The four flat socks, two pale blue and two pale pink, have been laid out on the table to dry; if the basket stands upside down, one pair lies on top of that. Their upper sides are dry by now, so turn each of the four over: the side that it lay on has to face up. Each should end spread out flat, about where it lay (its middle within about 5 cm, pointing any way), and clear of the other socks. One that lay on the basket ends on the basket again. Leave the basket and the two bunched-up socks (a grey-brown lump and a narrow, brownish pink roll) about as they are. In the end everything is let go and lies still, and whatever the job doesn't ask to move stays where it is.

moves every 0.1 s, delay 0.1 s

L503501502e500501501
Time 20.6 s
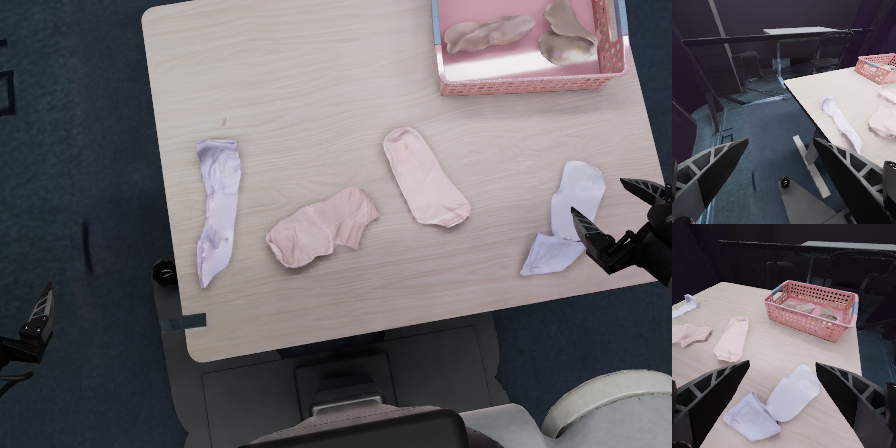C581 R594735293457560567585501553079e585676182 L397728263517556581598501479080e450682166

L510505507500503499500e500502504
L521511514500506498500e500505508
L532515522500508497500e501508512
L544518528500511496500e502510516
L556520534501515495500e502512521
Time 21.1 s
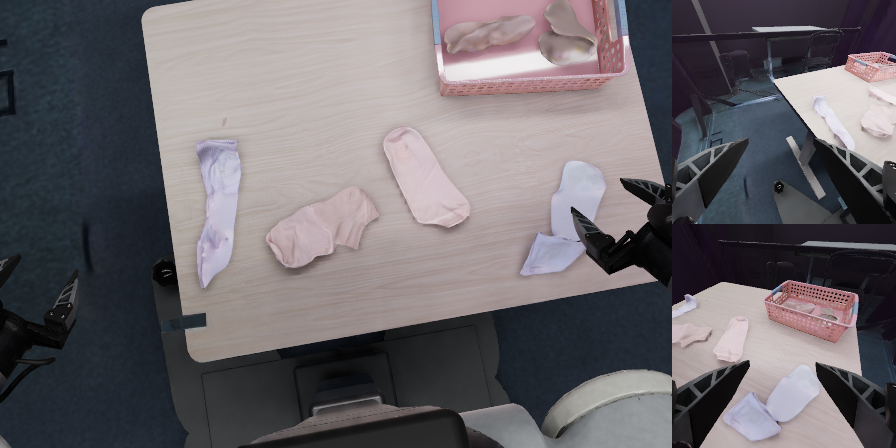C581 R594735293457560567585501553079e585676182 L409734271527556578595498468080e450685171

L566520538501518495500e502513524
L576518540501520496500e503513527
L585514540502523497500e504512530
L593511538503526498500e504512533
L597507534503529500500e503511536
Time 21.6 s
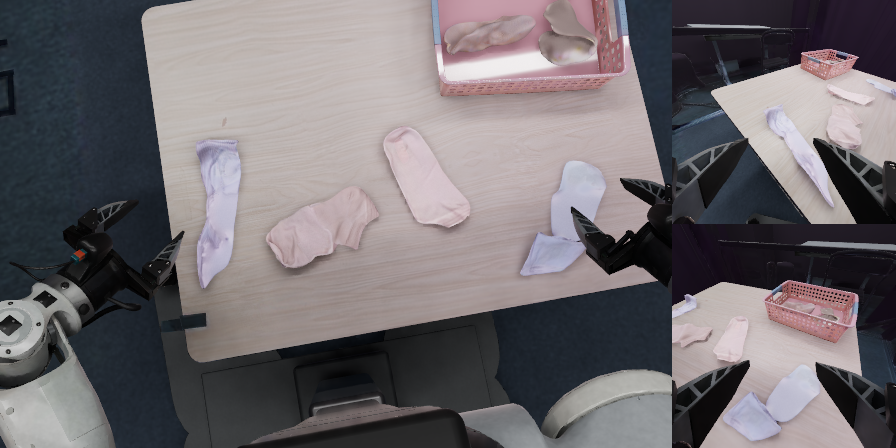C581 R594735293457560567585501553079e585676182 L447743290557553562576494435080e451691184

L600504528504531502500e503509538
L600500521505533504500e504507540
L597500512505534507500e504505541
L590499505507535510500e504503541
L582501497508536512500e504500541
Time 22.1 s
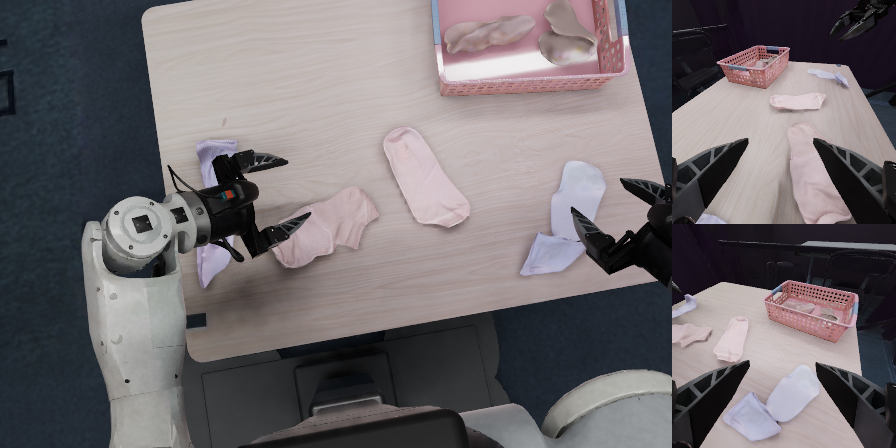C581 R594735293457560567585501553079e585676182 L500746298577560521520508402080e453694206

L571503492508535514500e504498541
L558506489509535516500e504496540
L544509488510534518500e504494539
L530512489511533520500e504492537
L518513491511531521500e503491534
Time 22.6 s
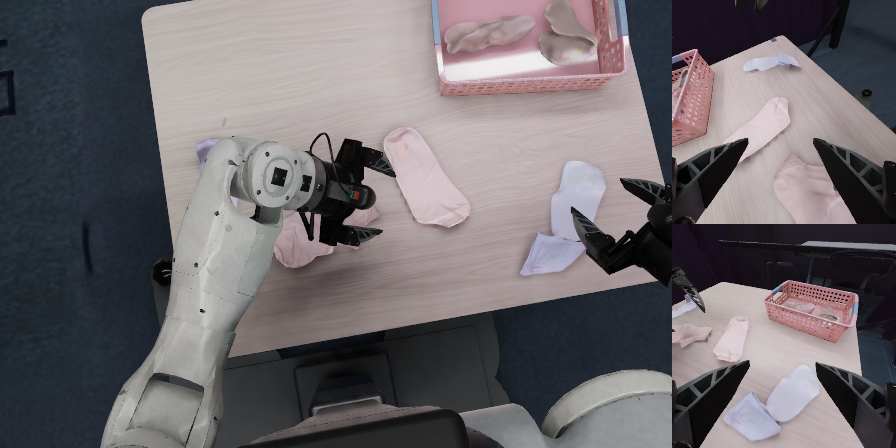C581 R594735293457560567585501553079e585676182 L522750292560579492463520409080e455692223

L508514495511528522500e503490532
L499513500512526522500e503489529
L491512504511524521500e502489526
L487510508511521520500e502489524
L485507511510518518500e502490520
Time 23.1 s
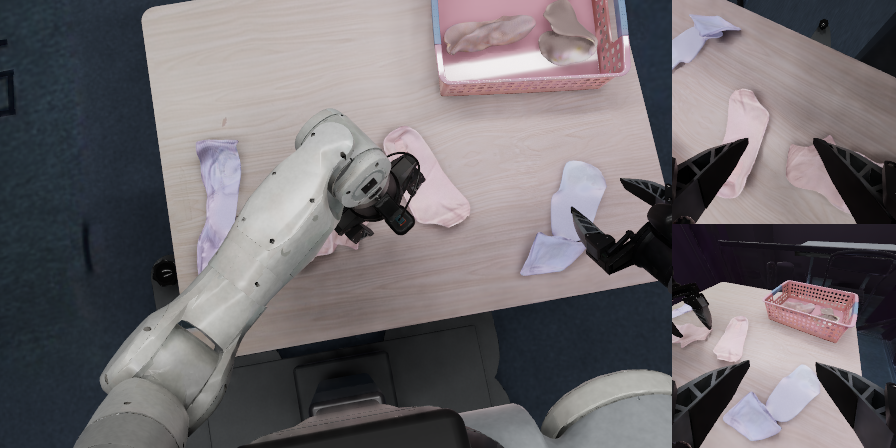C581 R594735293457560567585501553079e585676182 L521757292521597491421512439080e456687236

L485504511508515516500e502491517
L486503511507511513500e501492513
L489501509505508509500e500494509
L493500505503505505500e500497505
L498500503501502502500e501498502
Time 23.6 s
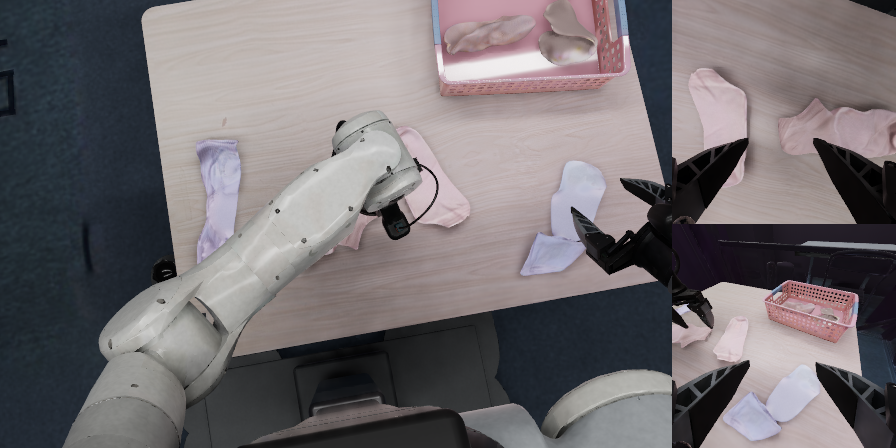C581 R594735293457560567585501553079e585676182 L514759297501600500410500456080e457684243

hold
hold
hold
hold
L500505500500500500460
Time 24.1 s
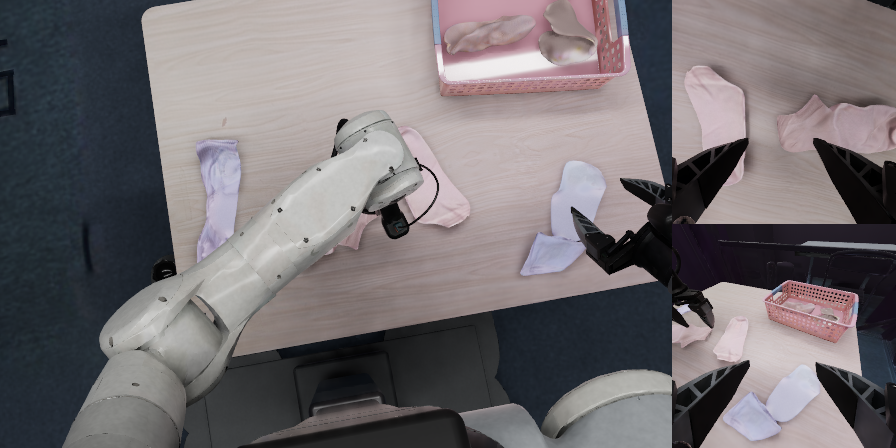C581 R594735293457560567585501553079e585676182 L514759297500600500410500456080e457683243

L499511500500500500460
L499514500500500501474
L499514499500500501492
L500512499e499496506
L499512499e497495507
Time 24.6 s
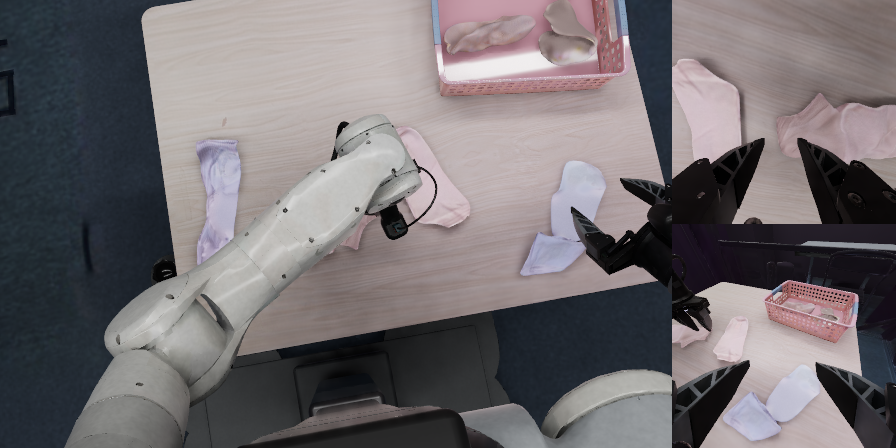C581 R594735293457560567585501553079e585676182 L515765297500600500410500456040e458683244

L497510503
L498509501
L500505500
L500505500
L500506500
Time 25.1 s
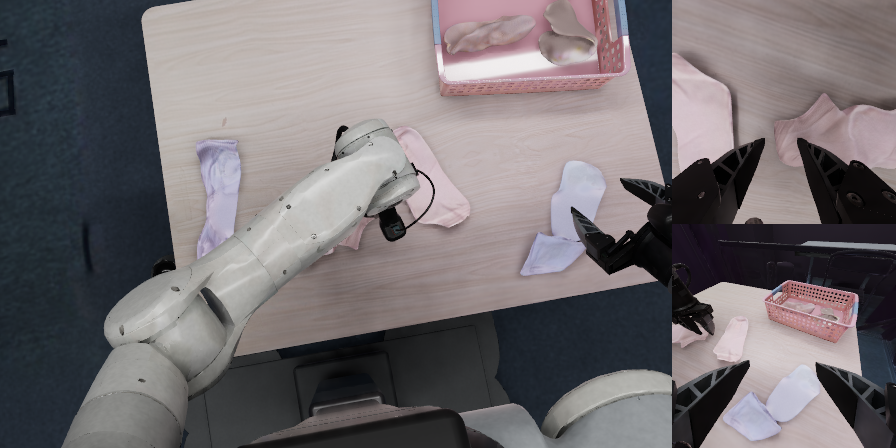C581 R594735293457560567585501553079e585676182 L514768298500600500410500456040e458682245

L500504500
L500502499500500500460
L500501499500500499460e497497504
L500501499500500499475e497497504
L498501500500500501482
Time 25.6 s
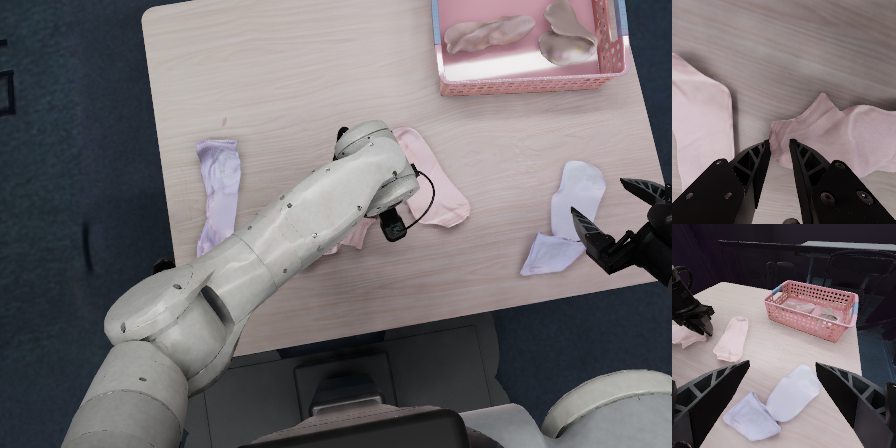C581 R594735293457560567585501553079e585676182 L515769297500600500410501456019e458682246

L498501500500500501482
L499501499500500500482
L499495499
L499489499
L502485501
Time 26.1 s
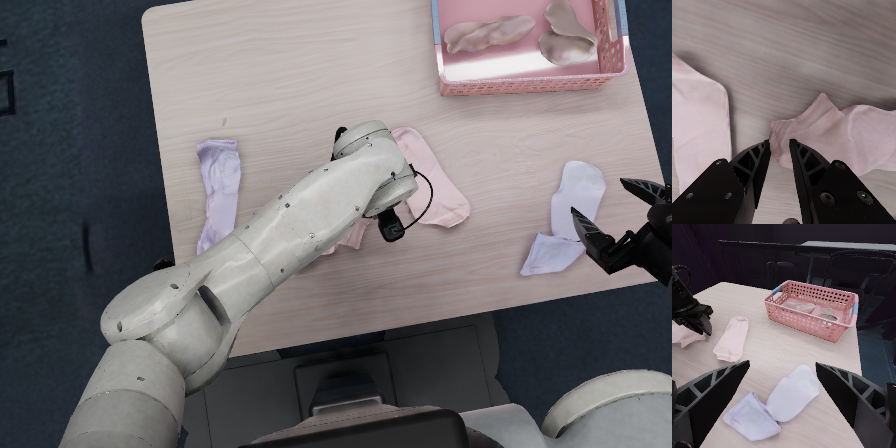C581 R594735293457560567585501553079e585676182 L513768297499600500410500456019e457681246

L503485502
L502491502
L501496502e497496505
L500498501e498496505
L500498503
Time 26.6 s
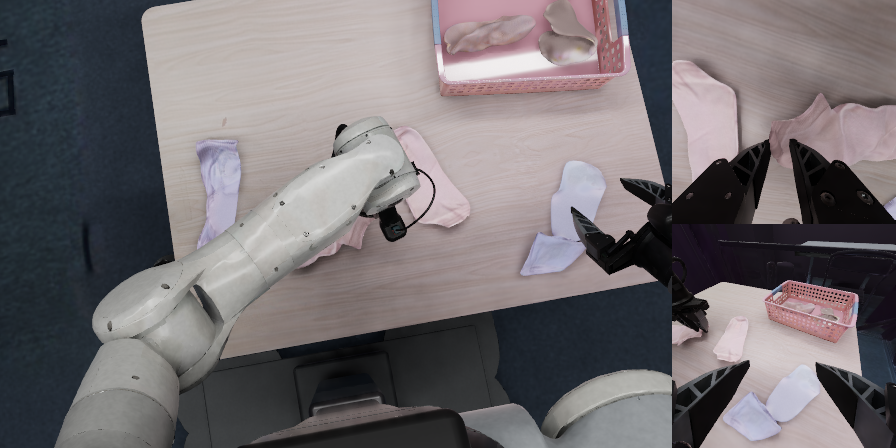C581 R594735293457560567585501553079e585676182 L514764297500600500410500456019e455681247

L502498502
L502498501
hold
hold
hold
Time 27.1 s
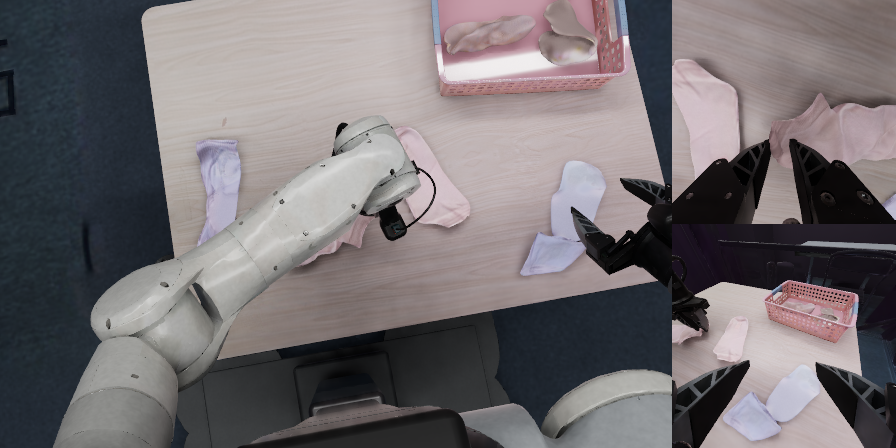C581 R594735293457560567585501553079e585676182 L514764297500600500410500456019e454681246

hold
L501501500500500499490e499500499
L505502501501500494490e494503496
L510502502503499488490e487506490
L513501503505499483490e481509484
L516497504507499479490e477510479
L515491504508498477490e473510475
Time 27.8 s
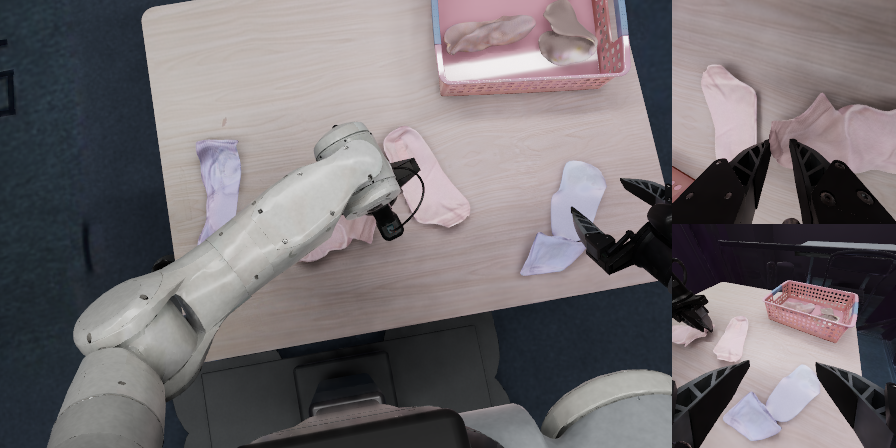C581 R594735293457560567585501553079e585676182 L520763300524597508414525456019e447683241

L512482505510497475490e471509471
L508473506511498474490e469507468
L503465504512498475490e469504467
L499458503513498476490e469501467
L496454499513499478490e471499468
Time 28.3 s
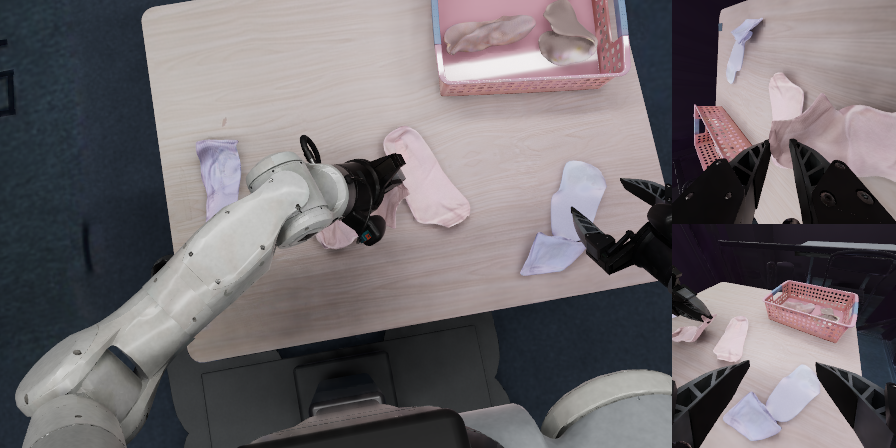C581 R594735293457560567585501553079e585676182 L525745303566568531440573466019e431686225

L493453497512500480490e474496470
L492455494511500483490e477495474
L491461493509500487490e481494478
L494470493507501490490e486495484
L496482496504501494490e492497490
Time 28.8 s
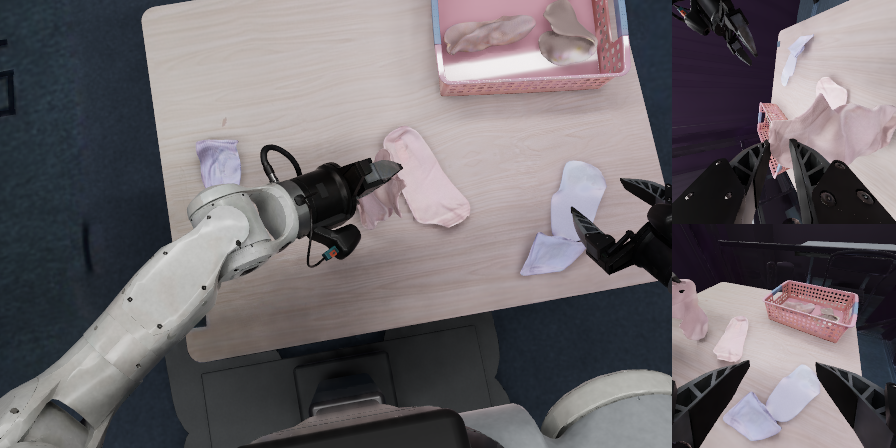C581 R594735293457560567585501553079e585676182 L522726301580544540460590480019e422684215

L498494497e497499495
L499498499
hold
hold
hold
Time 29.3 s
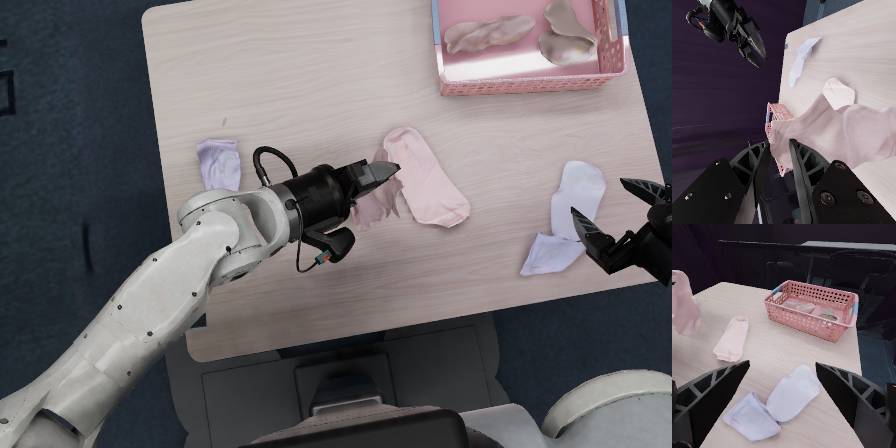C581 R594735293457560567585501553079e585676182 L521724301581543540462590481019e421683213

hold
hold
hold
hold
hold
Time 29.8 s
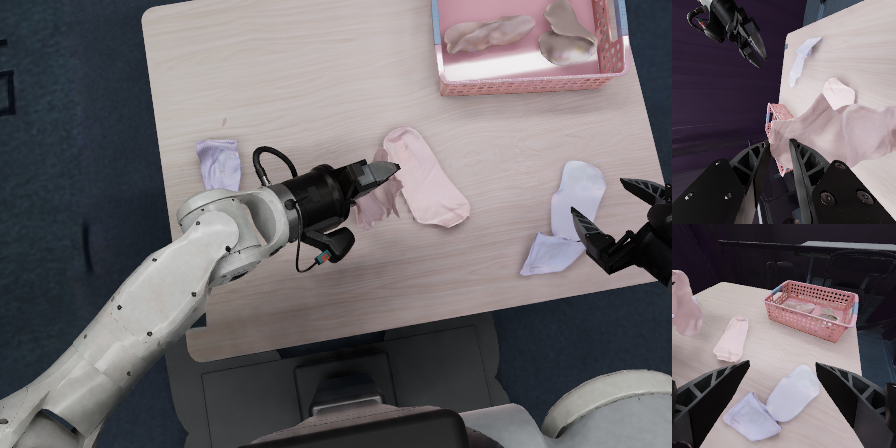C581 R594735293457560567585501553079e585676182 L521724301581543540462590481019e419683212

hold
L487508495e493496492
L457524481499499502490e478487477
L433536469497499505490e467477466
L443530470497500505490e472478472
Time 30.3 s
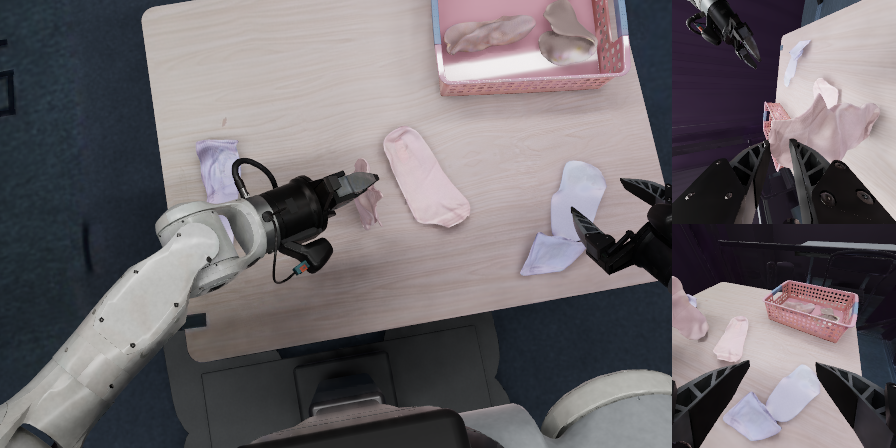C581 R594735293457560567585501553079e585676182 L506731294580545539460590480019e415680208

L474514485499500503490e488489487
L495503496
hold
hold
hold
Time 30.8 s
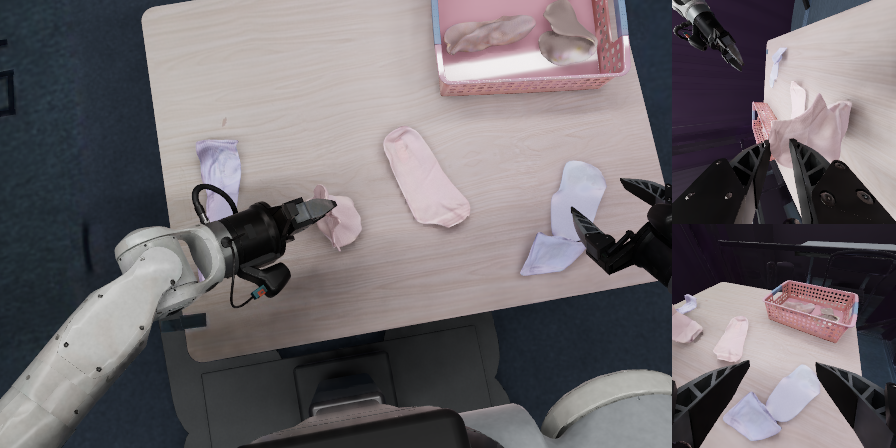C581 R594735293457560567585501553079e585676182 L500735290579547539458588480019e409675202

hold
L490517496499500502490e497498501
L464552484496500506490e491492502
L438578471494500510490e486486503
L441567471495500510490e488488502
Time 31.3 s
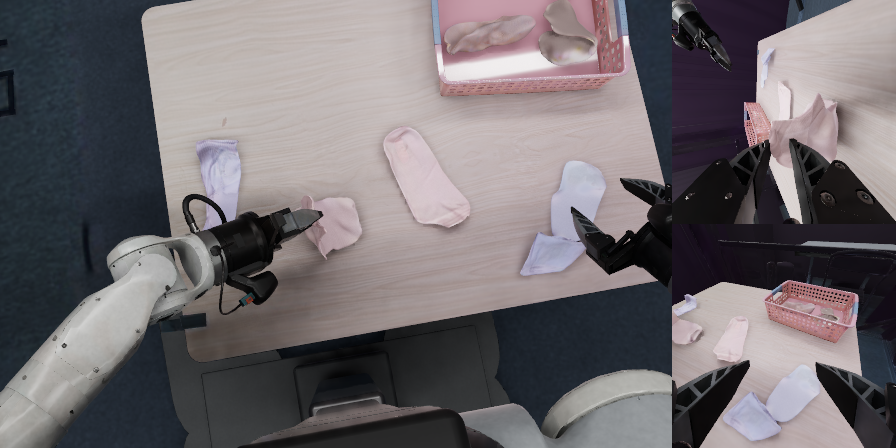C581 R594735293457560567585501553079e585676182 L488751285576553537453585477019e408674203

L470532485497500506490e494494501
L493507497
hold
hold
hold
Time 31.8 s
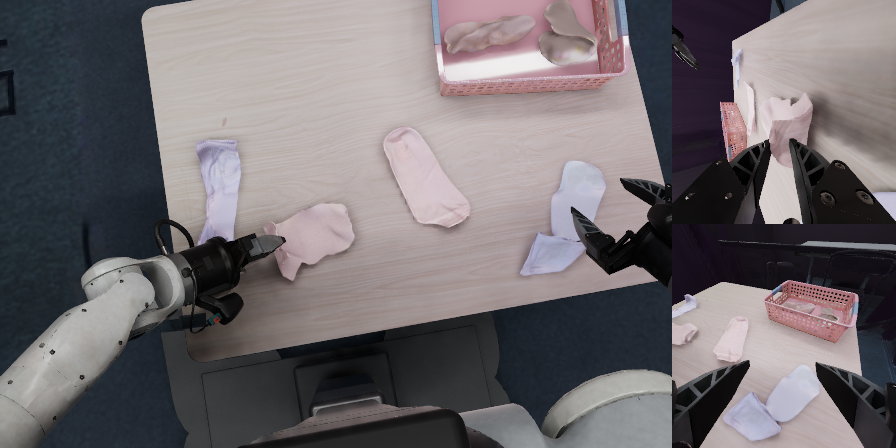C581 R594735293457560567585501553079e585676182 L480759281574558536448582475019e405671203

L499501500500500500522
L499501500500500500522
L500501500500500500517
hold
hold
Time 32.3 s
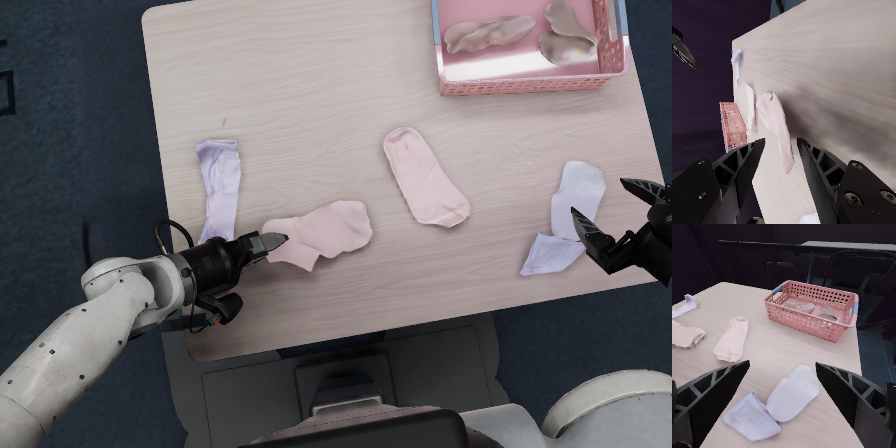C581 R594735293457560567585501553079e585676182 L480759281574558535448582475039e405671203

hold
hold
L496496498
L491492496
L489490495
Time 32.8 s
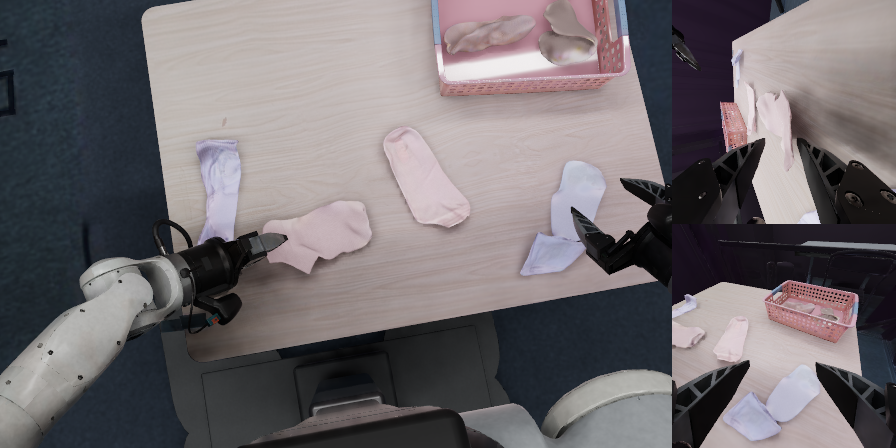C581 R594735293457560567585501553079e585676182 L478757280574558536448582475039e404670202

L490490494
L492492495
L492493495
L491491494
L490491494
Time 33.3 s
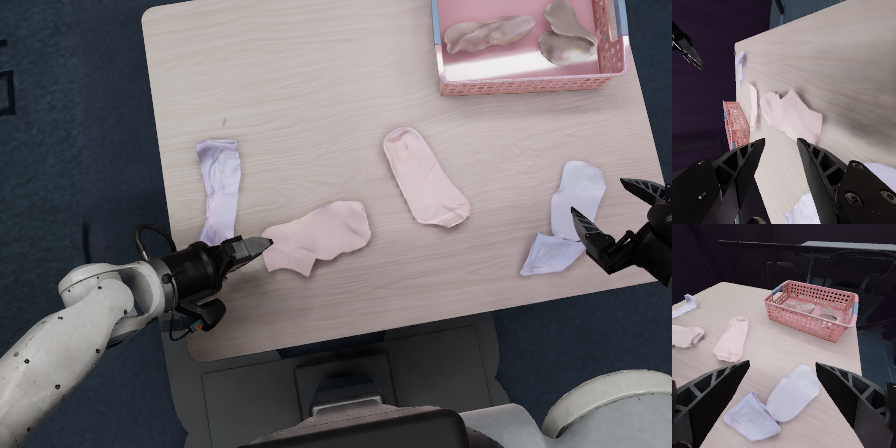C581 R594735293457560567585501553079e585676182 L474754278574558536448582475039e401665200

L490491494
L492492495
L496496497
L499498498
hold
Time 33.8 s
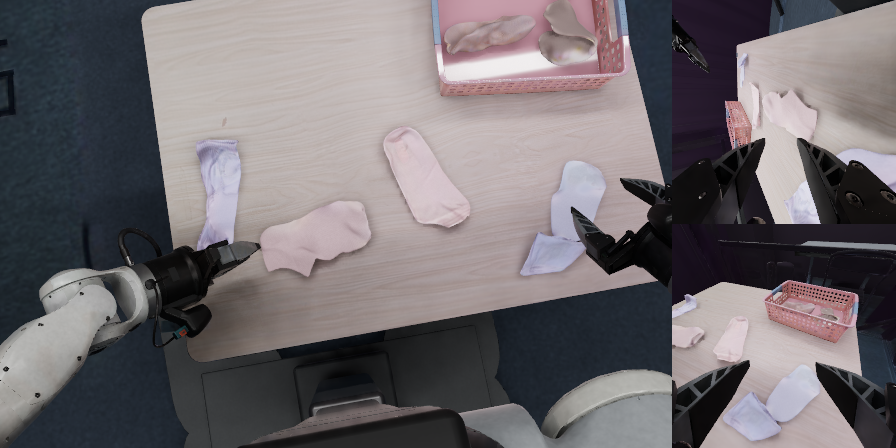C581 R594735293457560567585501553079e585676182 L471751276574558536448582475039e398662200

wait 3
L502500500e500501501
L505502503499500500500e502503505
L510505507497501500500e503506511
L515506510495502501500e505508518
L520506513494504502500e506509524
L524506514494505502500e507509531
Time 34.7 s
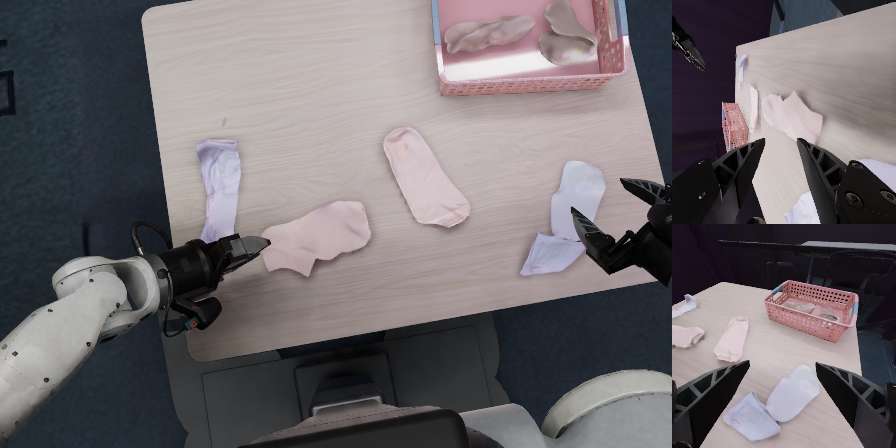C581 R594735293457560567585501553079e585676182 L476753279574561529447579470039e400664206

L525505516494507503500e508507537
L524505515493510506500e509503542
L522503516493512508500e510499547
L517501516494513510500e511493550
L508500517495514514500e512486551
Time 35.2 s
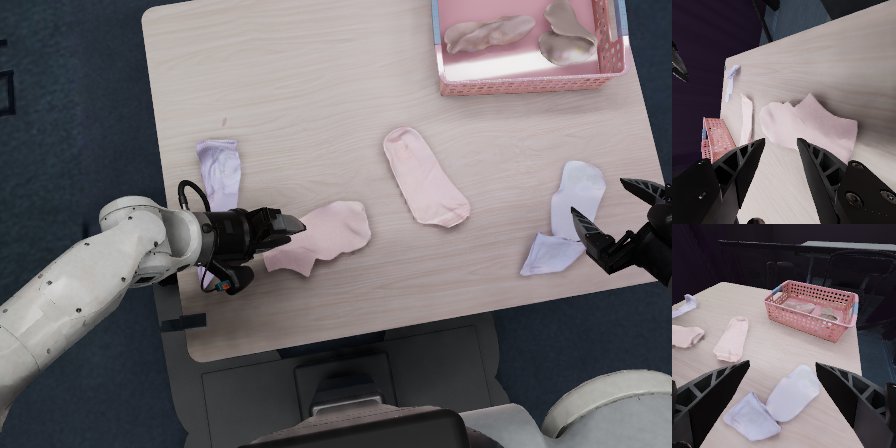C581 R594735293457560567585501553079e585676182 L488756285568573505431566471039e405663229

L497499518496515517500e512480551
L487496520497515518500e513473550
L476493523498514521500e513468547
L466489527499513523500e514464543
L460484530501512523500e514461537
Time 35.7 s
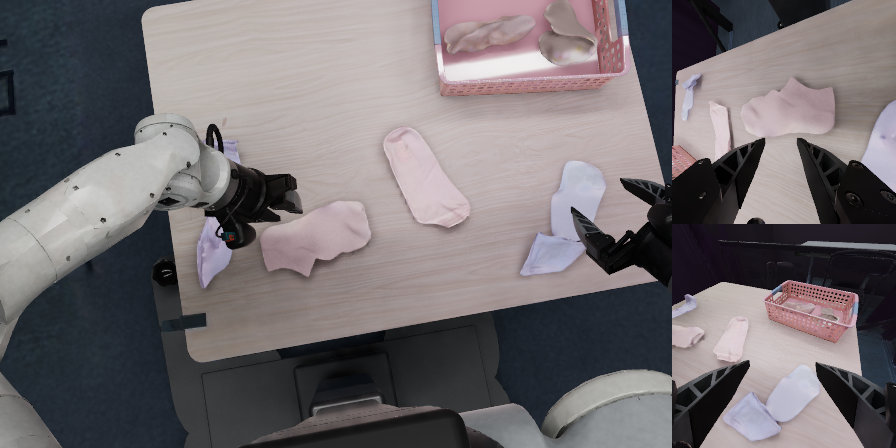C581 R594735293457560567585501553079e585676182 L481754293542590486409540485039e411652249

L455481531502510522500e513461531
L454478531502507521500e513462525
L456477529502505520500e512466520
L462477525502504516500e510471515
L471481519502503512500e507478509
